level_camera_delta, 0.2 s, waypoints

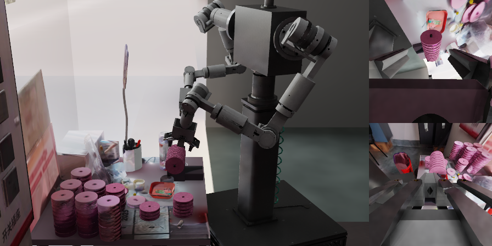R 10 738 2038, -5 57 -82, -100 -7 1, 0. L -19 733 1711, -11 74 66, -97 -22 9, 74. Camera 1020, 0 34 94, 100 0 0

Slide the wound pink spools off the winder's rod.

R498502488501500502500 L501506509501498498500
